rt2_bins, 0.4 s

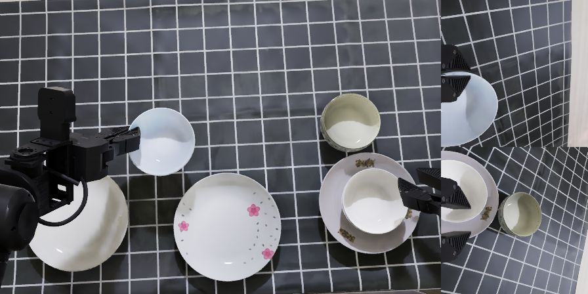R 253 -323 120, 42 29 -86, 40 -91 -11, 33. L 363 155 97, 39 -41 -82, -30 -90 31, 6. Camera 150 9 1040, 19 -1 -98, -5 -100 0

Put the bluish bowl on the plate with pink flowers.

0 128 128 128 128 128 128 174 92 100 137 127 129 118 255
